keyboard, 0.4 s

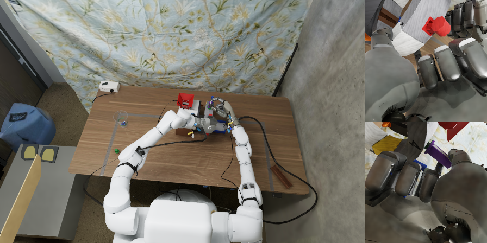R 180 1070 816, -96 5 29, -29 -1 -96, 15, tips -32 -160 231, -31 -184 232, -9 -152 134, 12 -153 130, 32 -157 124. L 168 1173 740, 12 58 81, 98 6 -18, 46, tips -57 142 228, -58 200 230, -23 155 127, -2 156 126, 18 164 119. Camera 1329, 1 84 54, 100 -1 0

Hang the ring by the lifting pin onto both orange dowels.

R> a1 s1 x15 L> x46
